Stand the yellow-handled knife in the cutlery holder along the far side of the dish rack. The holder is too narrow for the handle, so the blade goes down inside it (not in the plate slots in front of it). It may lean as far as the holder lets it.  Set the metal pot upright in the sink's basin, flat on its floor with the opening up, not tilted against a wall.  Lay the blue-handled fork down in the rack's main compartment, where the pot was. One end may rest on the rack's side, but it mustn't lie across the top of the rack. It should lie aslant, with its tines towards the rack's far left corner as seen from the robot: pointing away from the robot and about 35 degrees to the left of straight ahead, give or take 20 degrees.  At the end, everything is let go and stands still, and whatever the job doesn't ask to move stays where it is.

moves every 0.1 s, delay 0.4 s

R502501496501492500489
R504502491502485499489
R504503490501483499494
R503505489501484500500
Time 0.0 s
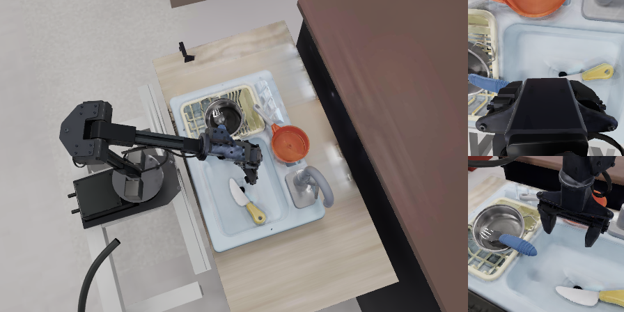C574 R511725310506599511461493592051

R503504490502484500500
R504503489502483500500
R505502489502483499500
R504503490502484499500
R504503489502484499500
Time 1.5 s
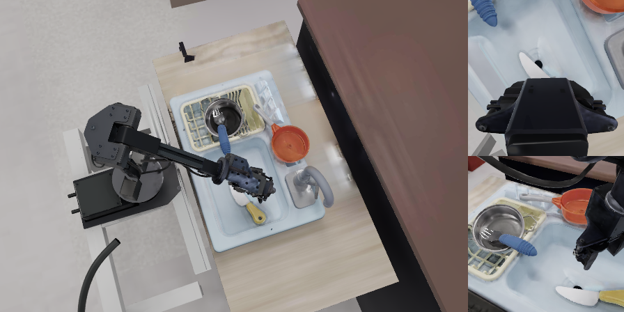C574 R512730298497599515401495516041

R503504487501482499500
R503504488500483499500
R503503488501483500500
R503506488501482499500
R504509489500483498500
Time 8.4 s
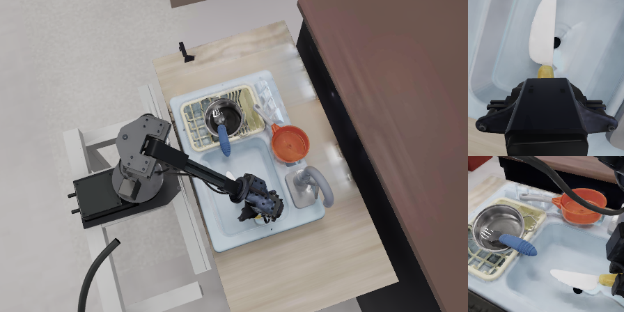C574 R514738288487598512422498437029

R502493495
R502495497
R501496498
R501497499
hold
hold
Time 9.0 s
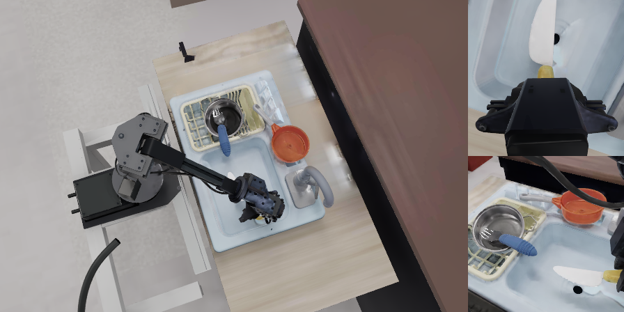C574 R515736287488599511422498438029

hold
R506486512499493495490
R511472524497486490490
R514467529496484486490
R514470531495484485490
R510480530495483486490
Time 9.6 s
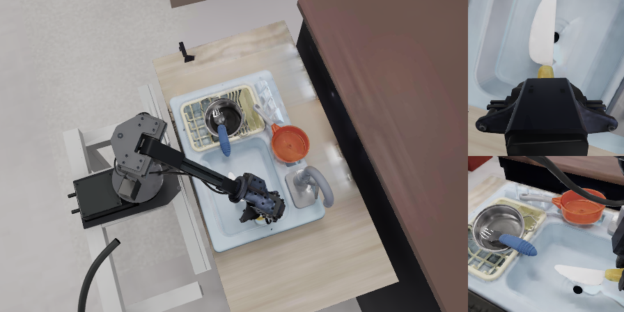C574 R515734287490599511422499438029

R506486532496482487490
R505489534496483487490
R504490534496485487490
R502492535496485488490
R502491534496484487490
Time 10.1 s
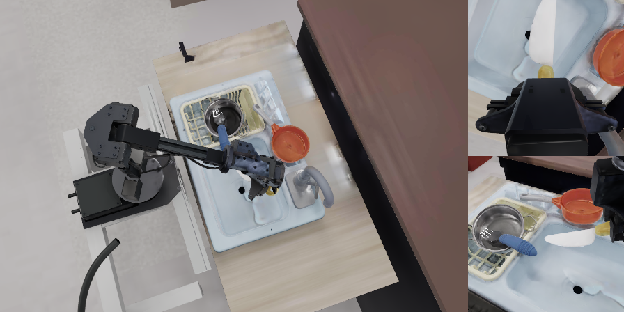C574 R521720298510599503438509422029

R500491535496484487490
R499491535496484488490
R498492535496484488490
R497492535496485488490
R495493536496484488490
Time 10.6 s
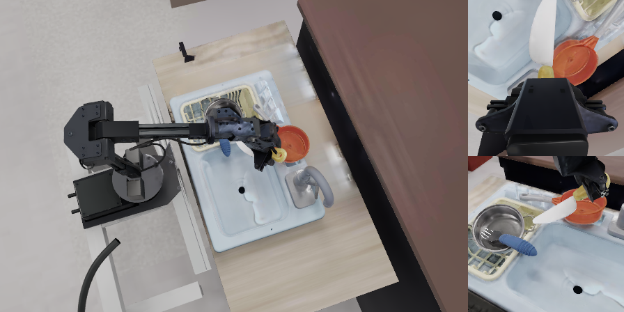C574 R525713313535594500465513407029

R495494536496483488490
R495498537496484489490
R496503539495484489490
R496506541495484489490
R496507540496485490490
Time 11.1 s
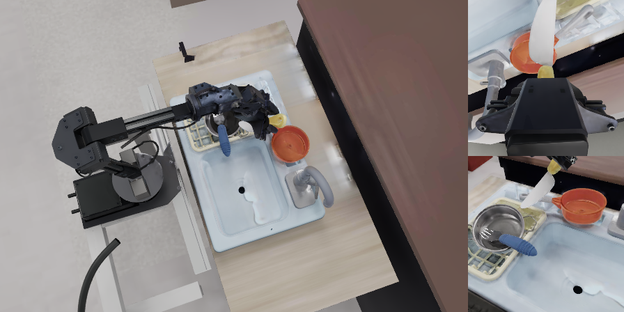C574 R526707329555583504492510401029

R496508529497489495490
R496509525497490496490
R498509524497491495490
R496510523497491496490
R496510520498492497490
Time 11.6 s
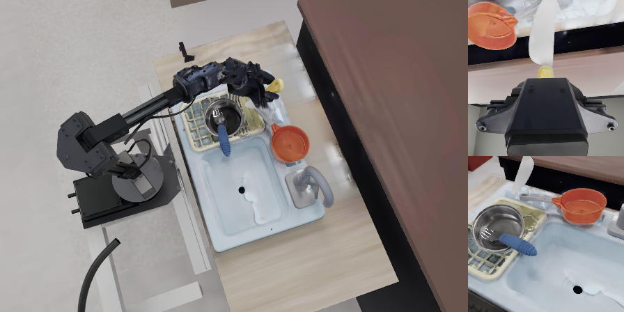C574 R527705347571569514518502402029

R496508515499494498490
R495511509500496499490
R495513506501497499490
R495515506500496500490
R495514506500496500490
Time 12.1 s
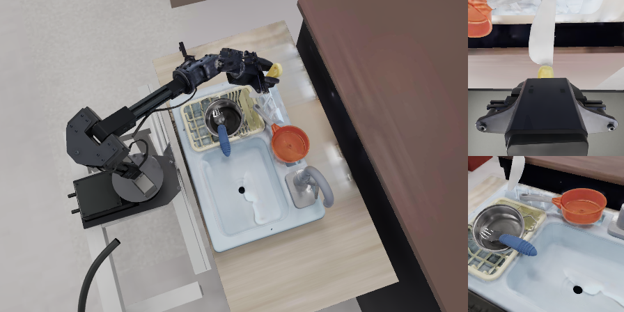C574 R527705355575563519527497404029

R495514505501497500490
R495514505501497500490
R494511505500497501490
R495508504499497501490
R495507504499497501490
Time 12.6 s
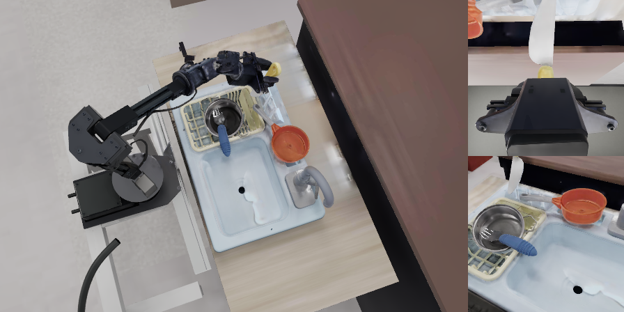C574 R528708357577559522529498404029

R495507504499497502490
R495506504499498502490
R496506503
R497505503
R498504501
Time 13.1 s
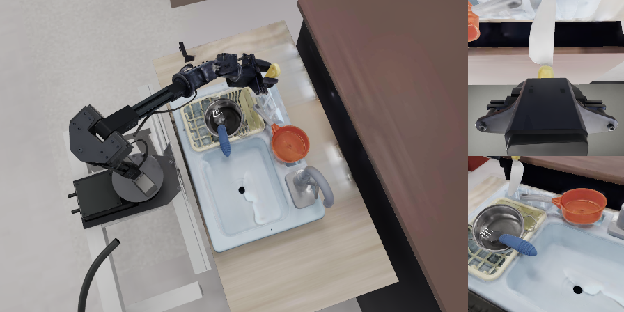C574 R527710357578558523529499404029

hold
hold
hold
hold
R499503498504500498490
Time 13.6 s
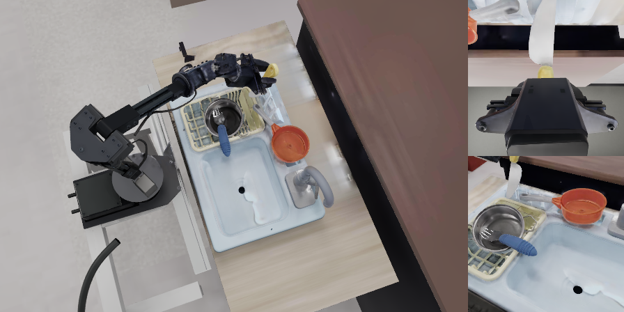C574 R527711358577559524531498405029

R497506495508501497490
R497510491507501496490
R499513489507501497490
R496512492505500498490
R495510495503500498490
R496509496503501498490
R497509496503501498490
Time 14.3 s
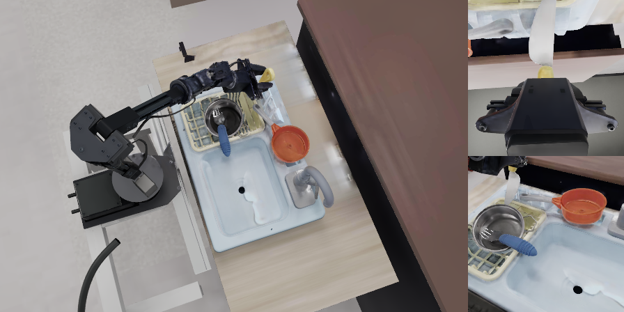C574 R525716358578554530532507405029

R498505497
R499504496501501498490
R499504496503501497490
R498505496503501497490
R498506497502501498490
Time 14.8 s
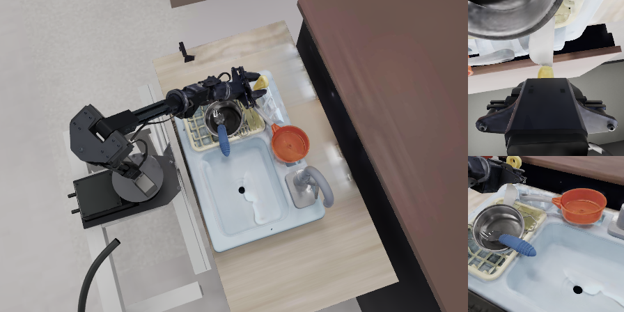C574 R522721356579550535532515407029

R499505497502500497490
R498504497502500497490
R499502498
hold
hold
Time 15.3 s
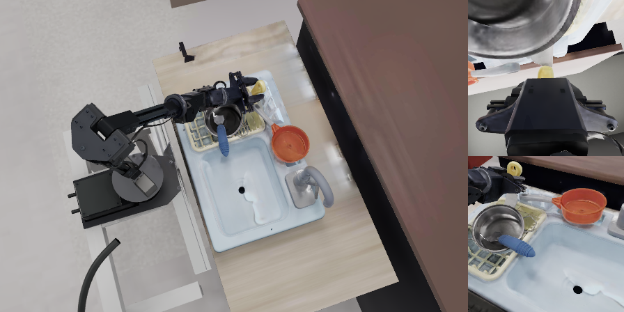C574 R521724355581546537532519407028

hold
hold
hold
hold
hold
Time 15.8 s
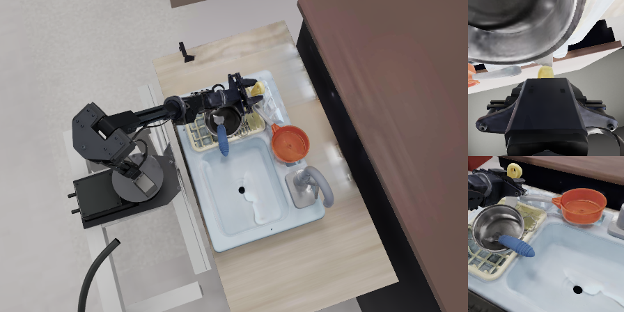C574 R520724355582544538532521407028

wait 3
R500500500500500500514
R500501500500500501509
R500501500500500501506
R501497500
R501497501
R501498501
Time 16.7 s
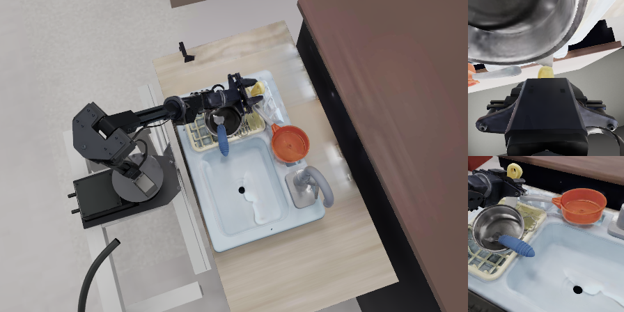C574 R520724355582544537532520407033

R489489495
R478481489501500500500
R482481490505505503500
R491486493507510506500
R494493494506512509500
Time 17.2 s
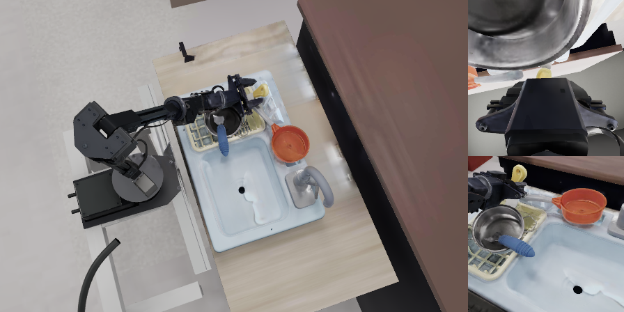C574 R520725354582545536531519407037

R495496493506513510500
R496496493506513510500
R497494493505513510500
R498495491505514510500
R499495489506515510500
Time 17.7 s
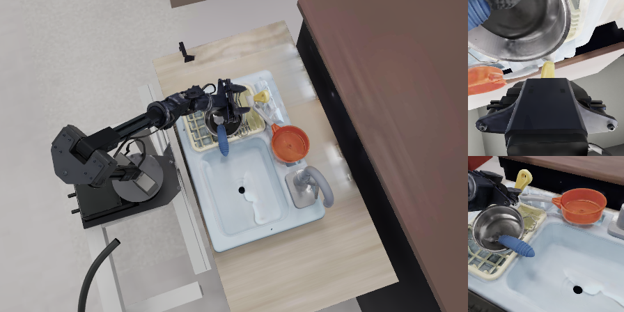C574 R512722347580554526513527404037

R499496489506515510500
R498495491506514509500
R498496490505514509500
R497496490505514510500
R497496489505514510500
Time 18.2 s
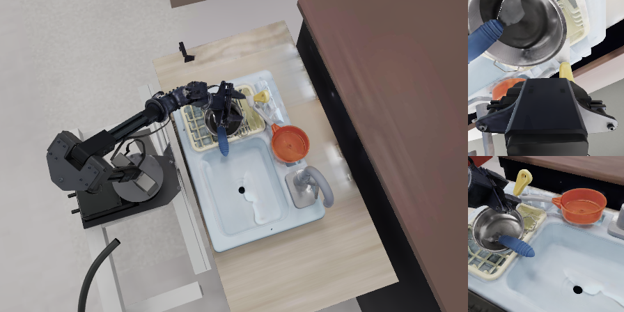C574 R509722342572568511483533407037

R498496489505515510500
R498497490506515510500
R497498490506514510500
R496500488504514511500
R497502488504514512500
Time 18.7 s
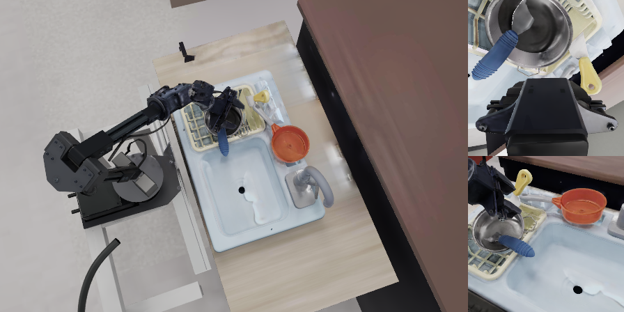C574 R506723337559581500454533418037

R497501489505514511500
R497500489505515510500
R497499489505515510500
R497499488505515511500
R497500488504514511500
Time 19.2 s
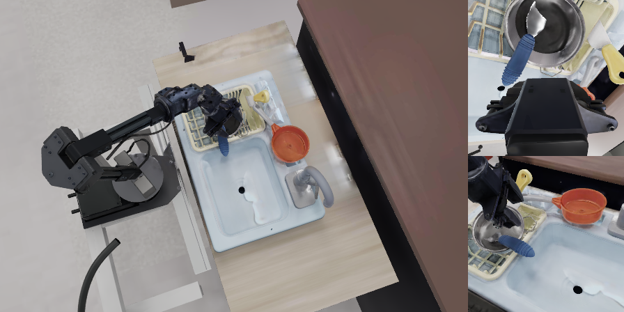C574 R503724331541591493429527435037

R497500489504513510500
R499499494503509506500
R500500495503509506500
R498501495504511507500
R499501495504511506500
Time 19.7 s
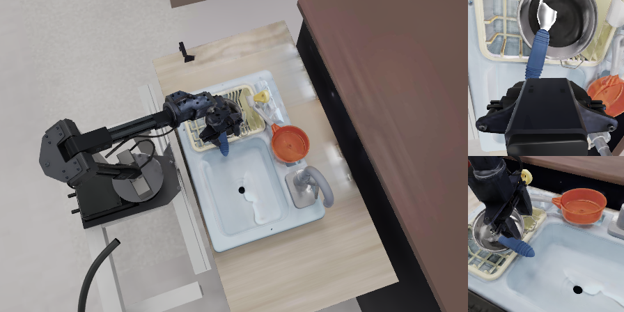C574 R500724325520598492411515457037

R501503498504510506500
R501505499503510507500
R501505499503510507500
R501502499502507505500
R502500500501504502500
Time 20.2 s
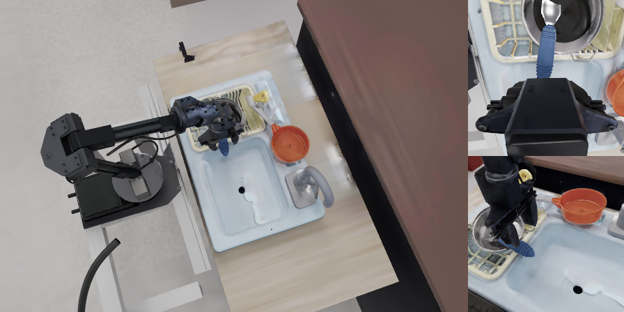C574 R498726322508600495404506472037

R503498501
R502498501
R502498501
R502498501
hold
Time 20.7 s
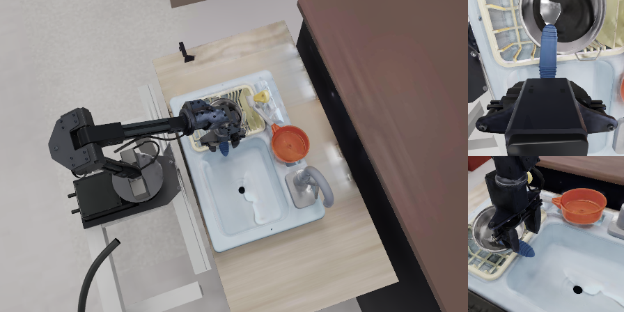C574 R497728322499600497402498480037

hold
hold
hold
R498515501501498500500
R495530503501497500500
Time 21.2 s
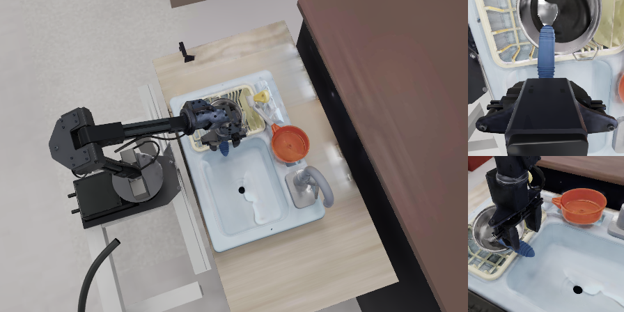C574 R498727322499600497402499481037

R496523501
R494517500
R498515501
R497512500499498501463
R496506500499498501463
R497502500500498500476
R498502500500498500476
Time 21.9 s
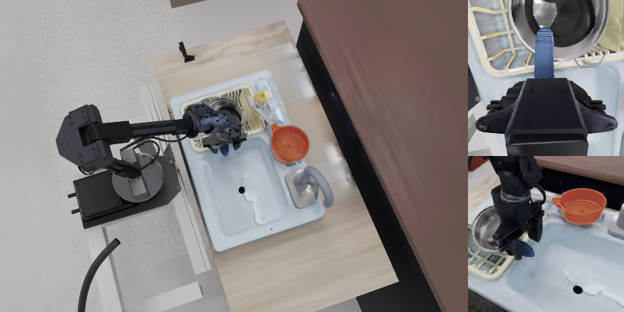C574 R498735323500600499401500483037

R498503500500498500476
R500488497502499499490
R503472492505501499490
R504466492512501500490
R506465493517501500490
R505478495510502499490
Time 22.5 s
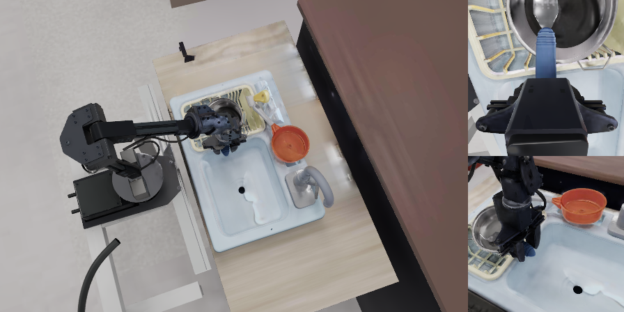C574 R498736323499600499402499482024

R505491497502502498490
R502496500
R502496500
R502496500
R502496500
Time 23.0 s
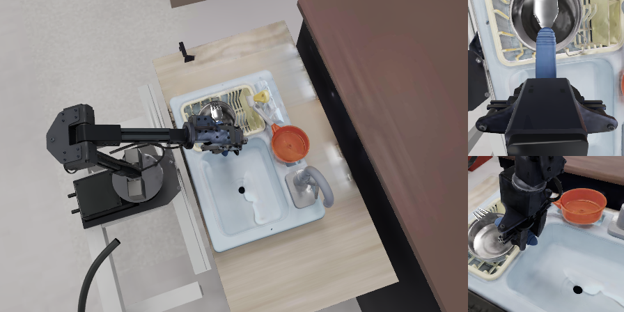C574 R497726320495599515402498482024

R501497500
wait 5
R499502497500508500490
R497504494500517501490
R496504493500520501490
R497503493501519500490
R497503492500519500490
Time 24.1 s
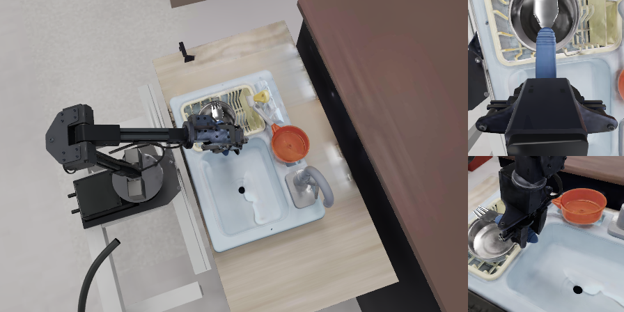C574 R498725320496599515401499483024

R497503492500519500490
R497504492499518500490
R497504491499519500490
R497504492499518500490
R497503492499518500490
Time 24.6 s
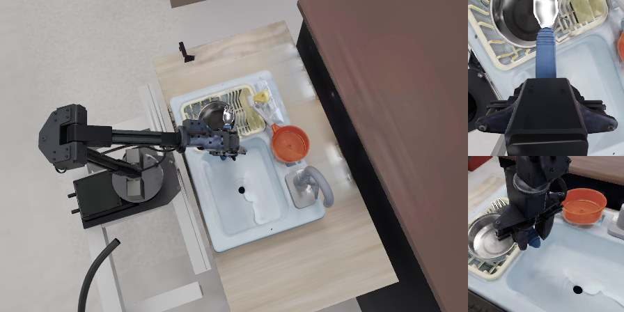C574 R498724317502599516402499519024

R497503492499518500490
R497504491500518500490
R497504491500518500490
R497504492499519500490
R497508492499518501490
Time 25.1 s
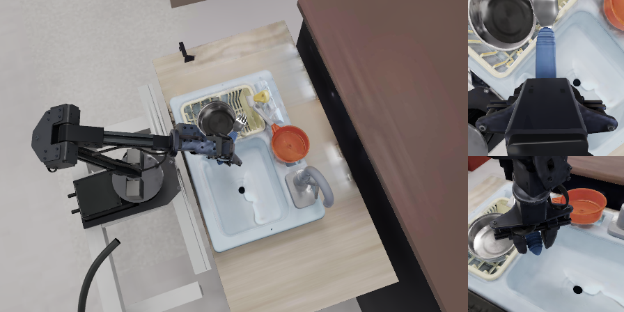C574 R497724315507599515413499548024

R497511492499518501490
R497519493499519501490
R496525494499518502490
R495529496499515503490
R496531498499513502490
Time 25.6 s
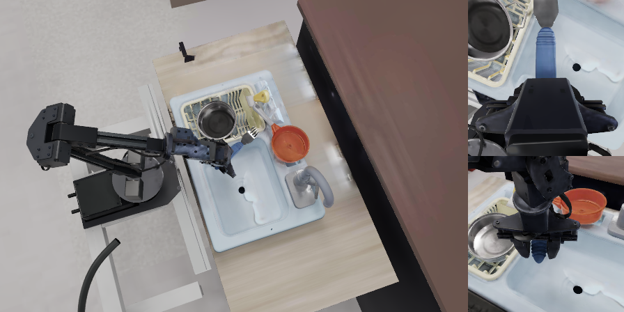C574 R497725312512598513434499575024

R495534500500507502490
R495531500
R495527501500500502490
R495522502
R495517502
